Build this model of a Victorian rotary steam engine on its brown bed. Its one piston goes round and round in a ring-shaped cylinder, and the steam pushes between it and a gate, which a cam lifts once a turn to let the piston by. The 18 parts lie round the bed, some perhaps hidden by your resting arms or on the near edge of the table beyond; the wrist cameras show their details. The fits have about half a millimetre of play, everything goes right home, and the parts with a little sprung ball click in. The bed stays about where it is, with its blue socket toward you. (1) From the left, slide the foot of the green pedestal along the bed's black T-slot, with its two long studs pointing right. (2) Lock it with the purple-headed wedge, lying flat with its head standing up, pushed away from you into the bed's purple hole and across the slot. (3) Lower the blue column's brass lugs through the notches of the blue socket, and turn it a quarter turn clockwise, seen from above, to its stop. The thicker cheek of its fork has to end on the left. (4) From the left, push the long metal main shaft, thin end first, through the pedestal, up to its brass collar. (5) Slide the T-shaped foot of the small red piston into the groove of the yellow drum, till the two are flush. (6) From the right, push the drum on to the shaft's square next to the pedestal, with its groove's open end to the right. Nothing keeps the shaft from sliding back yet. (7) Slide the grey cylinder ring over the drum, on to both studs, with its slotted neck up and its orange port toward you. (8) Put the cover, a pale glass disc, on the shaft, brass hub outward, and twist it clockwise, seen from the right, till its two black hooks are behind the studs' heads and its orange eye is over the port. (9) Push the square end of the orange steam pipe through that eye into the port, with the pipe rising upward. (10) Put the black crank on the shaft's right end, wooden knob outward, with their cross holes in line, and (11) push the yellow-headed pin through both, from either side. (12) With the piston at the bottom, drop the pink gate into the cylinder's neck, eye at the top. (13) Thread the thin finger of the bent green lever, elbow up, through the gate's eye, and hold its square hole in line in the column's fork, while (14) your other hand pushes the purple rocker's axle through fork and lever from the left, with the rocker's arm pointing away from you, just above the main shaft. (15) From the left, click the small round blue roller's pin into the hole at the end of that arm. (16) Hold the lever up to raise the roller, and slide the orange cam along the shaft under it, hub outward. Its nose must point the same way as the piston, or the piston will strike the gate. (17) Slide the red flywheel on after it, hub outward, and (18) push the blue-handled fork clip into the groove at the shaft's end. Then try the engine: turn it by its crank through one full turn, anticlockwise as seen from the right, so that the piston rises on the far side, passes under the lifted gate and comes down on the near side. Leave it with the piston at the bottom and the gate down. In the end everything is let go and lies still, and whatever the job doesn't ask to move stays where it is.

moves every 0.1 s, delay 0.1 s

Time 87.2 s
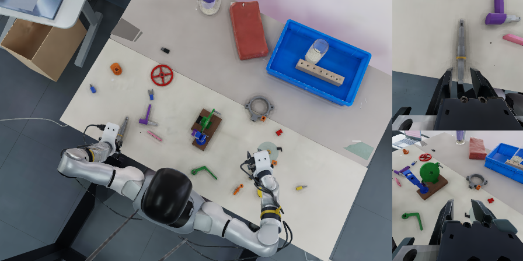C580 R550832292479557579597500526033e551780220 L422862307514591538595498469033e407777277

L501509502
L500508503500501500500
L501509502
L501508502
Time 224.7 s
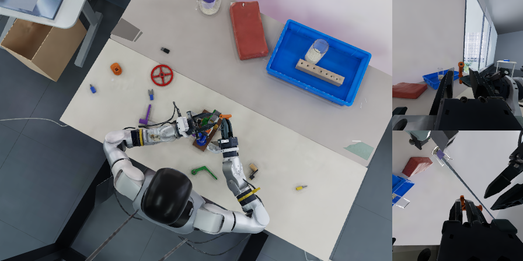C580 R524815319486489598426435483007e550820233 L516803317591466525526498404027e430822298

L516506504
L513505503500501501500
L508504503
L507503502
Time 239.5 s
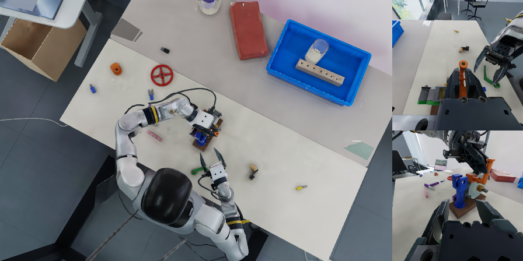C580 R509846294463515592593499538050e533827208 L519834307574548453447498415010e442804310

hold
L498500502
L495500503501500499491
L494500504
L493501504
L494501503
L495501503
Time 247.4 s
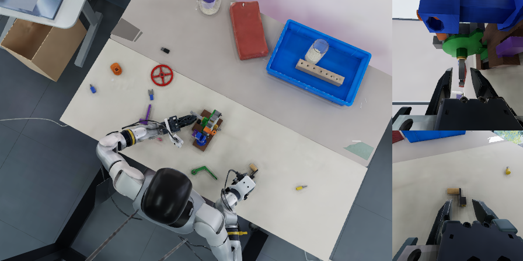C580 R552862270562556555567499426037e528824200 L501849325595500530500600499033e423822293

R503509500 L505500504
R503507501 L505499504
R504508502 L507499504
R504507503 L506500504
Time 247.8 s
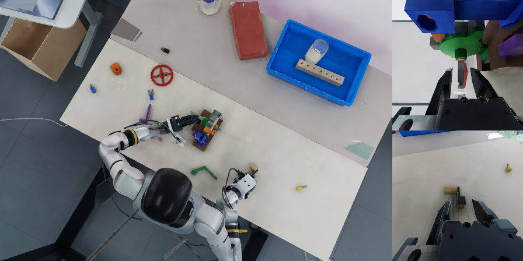C580 R554865270563558552566497425037e528825202 L502849326595500530500600501033e425823294

R504507503 L506500504
R503505503 L505500503
R502503502 L504499503
L502499503
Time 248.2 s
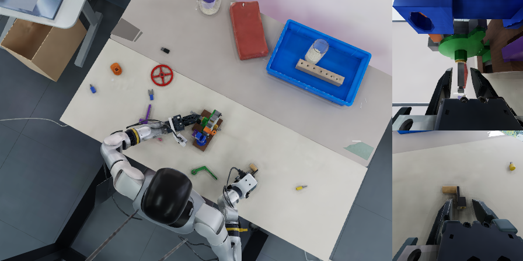C580 R555867271563558552566497425037e528826203 L504849326595500530500600501033e426824294

R501500501500500499463 L501499502502500500466
R500499501500500500463 L501499502501499500466
R500499501500500500477 L501499502501500500480
R500499501500500500486 L501502501500500501489
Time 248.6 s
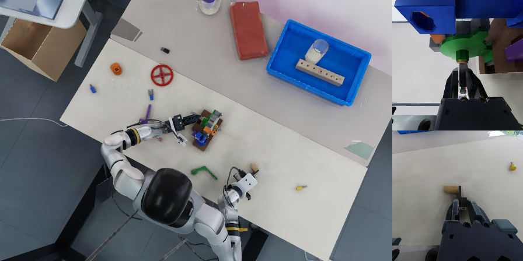C580 R555867271563558552566497425015e528827203 L504849326595498530501600502012e426824295

R500499501500500500487 L501501501500500501489
R500499500500500500487 L500501501500499501489
hold
hold
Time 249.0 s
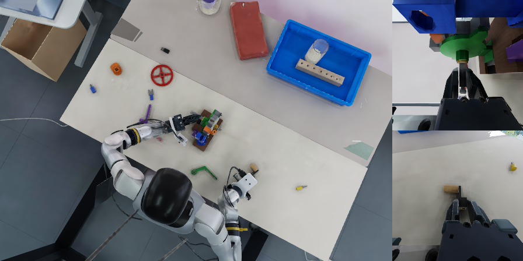C580 R555867271563558553566497425015e528827203 L504849326595498530501600503012e426824295

hold
hold
hold
hold
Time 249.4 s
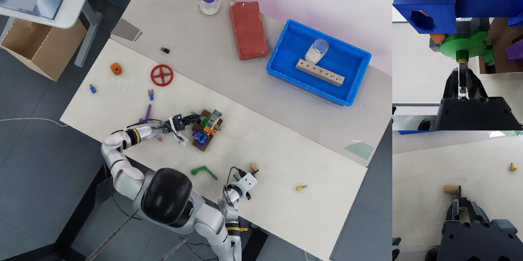C580 R555866271563557553566497425015e528826203 L504849326595499530501600503012e426823295

hold
R500487500501496500490 L500501500495500504490
R500476500500492500490 L500500500491500506490
R499474501500491500490 L501500500489499506490
R499485502501487501490 L501500500487499507490
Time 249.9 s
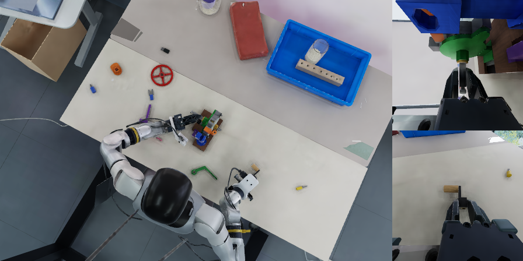C580 R555860271560557556571496429015e531822201 L504849326595505530495600496012e425822295

R499495501501482501490 L501499500485499509490
R502499500501478500490 L501499500483499510490
R503500500501478499490 L500500500483499510490
R504500500501477499490 L501500500488499506490
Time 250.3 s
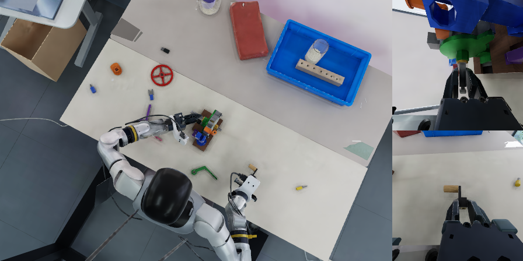C580 R554860271543559569586498449015e535814198 L504849326594521528484596479012e424819296

R505499500501477498490 L501499500494499503490
R505499499501477498490
R505500498501477498490
R505500498501477498490
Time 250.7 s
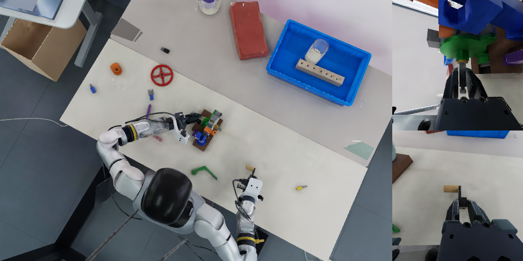C580 R554860271521558579597499475015e538808198 L505849326593525527481595475012e423818297

R506501497500477498490
R506501497500477499490
R506501497500477499490
R506501496500478498490
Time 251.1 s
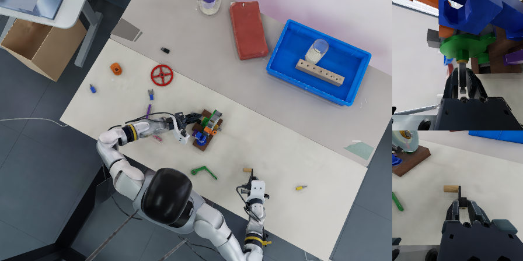C580 R554860270497557582600500504015e540806200 L505849326593525527481595475012e423818297

R505503495499478498490
R505503494499477498490
R506503494499477499490
R506504492498478499490
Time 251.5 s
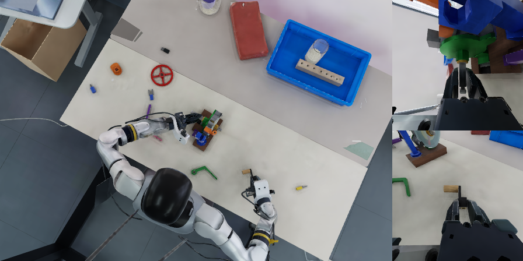C580 R554860270474556579595499532015e543809204 L505849326593525527481595475012e423818297

R506505492498478499490
R505509492498485499490
R505512493498493499490
R504513494498498499490
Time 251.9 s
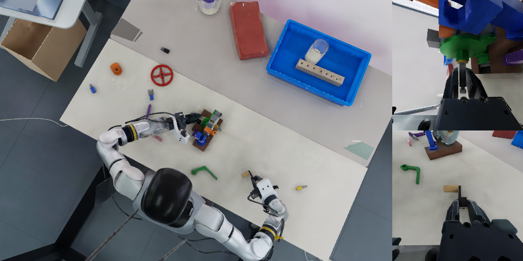C580 R554862269458556571586500551015e545813210 L505849326593526527481595475012e423818297

R505510497499499499490
R506509498500499499490
R506509498499499499490
R506507498
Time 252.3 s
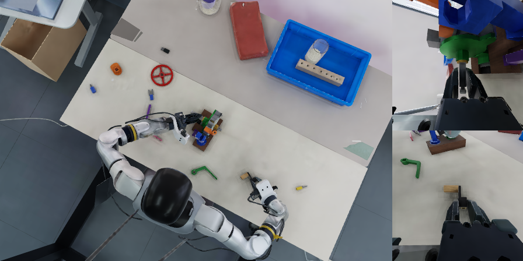C580 R554866269455556570584500554015e545816211 L505849326593526527481595475012e423818297

R506504498
R505502499
R505500500
R505500500
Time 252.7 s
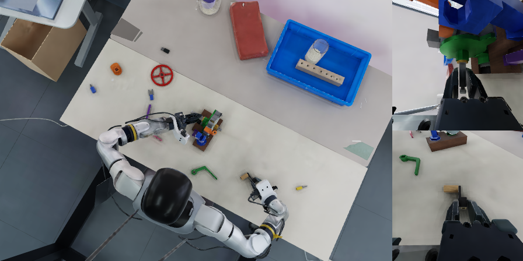C580 R554867268455557569584500555015e545817212 L505849326593526527481595475012e423818297

R505500500
R505500500
R504500499
R502500499
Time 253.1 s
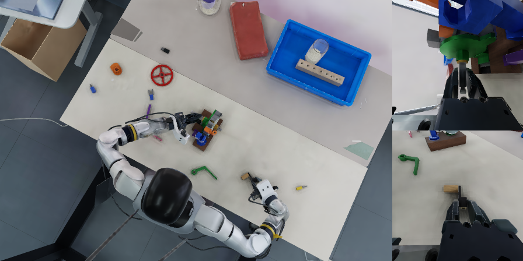C580 R554867269456557569584500554015e545817212 L505849326593526527481595475012e423818297

hold
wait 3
R500500500500499500514 L501498501
R500500500500499500509 L501496501
R500500500501500500506 L501496501
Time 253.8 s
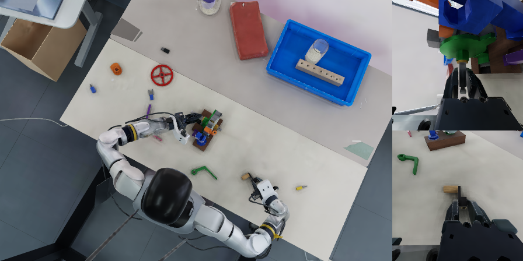C580 R555867268456557569584499554024e545817212 L505849326593526527481595474012e423818297

L501496501
R502492497 L501497501
R504484493500502500500 L501497501
R506476491500503500500 L501497501
